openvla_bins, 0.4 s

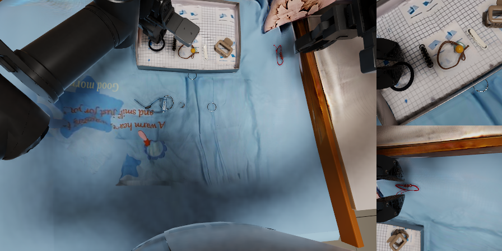R 324 -215 589, -13 7 99, -99 9 -14, 23. L -91 -290 674, -1 -6 100, -56 83 4, 5. Camera 680, 8 -25 -97

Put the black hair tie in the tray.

128 128 128 128 128 128 64 128 129 132 129 129 128 54
